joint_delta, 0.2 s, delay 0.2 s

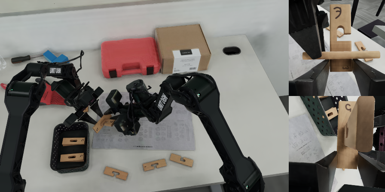R joints 35 137 59 41 -34 -97, 333 66 144, 18 84 -51, 39 42 82, 28. L joints -12 159 108 -80 49 132, 322 104 139, -56 -67 -49, -79 61 7, 28. Camera -136 -28 949, 56 -5 -83, -9 -100 0

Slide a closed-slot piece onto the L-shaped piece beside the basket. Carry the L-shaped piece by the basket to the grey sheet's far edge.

R501500501499501500515 L504506505497495500472
